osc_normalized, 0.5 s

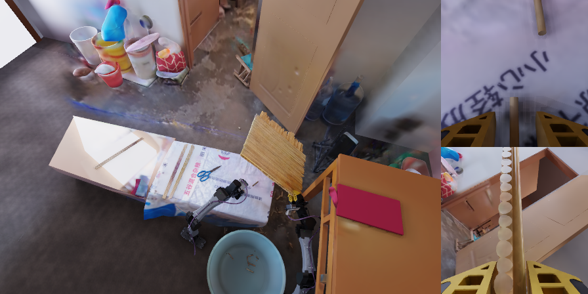R 487 -68 520, 52 76 38, 14 -52 84, 17. L 416 232 325, 65 -27 -71, -38 -93 0, 27. Camera -134 70 1772, 45 28 -85, 52 -85 0

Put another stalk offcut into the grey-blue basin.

[0.000, 0.000, 0.000, 0.000, 0.000, 0.000, 1.00, 0.002, 0.003, 0.000, -0.013, -0.003, -0.006, 0.88]
